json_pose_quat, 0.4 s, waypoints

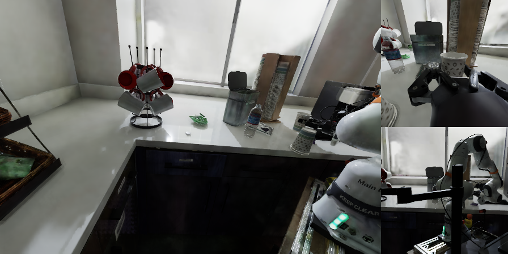R 466 259 113, 11 99 -4, 99 -11 -3, 68. Camera -655 160 392, 68 60 -42, 70 -71 11
{"arm": {"position": [0.466, 0.259, 0.113], "rotation": [0.470, -0.545, -0.472, -0.510], "gripper": 0.068}}

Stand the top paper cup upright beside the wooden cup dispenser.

{"arm": {"position": [0.460, 0.326, 0.107], "rotation": [0.467, -0.549, -0.485, -0.496]}}
